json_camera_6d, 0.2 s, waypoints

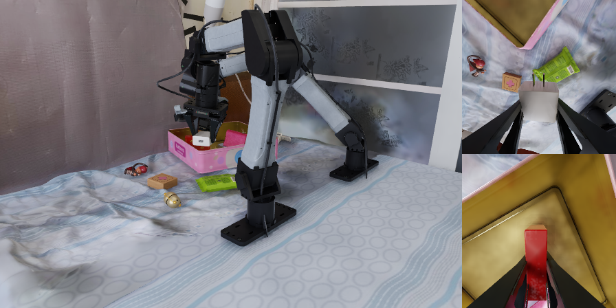R -112 -46 1345, -25 92 31, -3 -33 94, 22. L -72 -49 1043, -9 91 41, 95 21 -25, 49. Camera 455, 0 -94 -33
{"right": {"position": [-0.112, -0.046, 1.345], "rotation": [-0.968, -0.226, -0.111, -0.032, -0.327, 0.944], "gripper": 0.022}, "left": {"position": [-0.072, -0.049, 1.043], "rotation": [0.313, -0.366, 0.877, 0.946, 0.206, -0.252], "gripper": 0.049}}

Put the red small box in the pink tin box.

{"right": {"position": [-0.113, -0.047, 1.345], "rotation": [-0.968, -0.226, -0.110, -0.031, -0.327, 0.945], "gripper": 0.046}, "left": {"position": [-0.072, -0.049, 1.043], "rotation": [0.313, -0.365, 0.877, 0.946, 0.206, -0.252], "gripper": 0.004}}
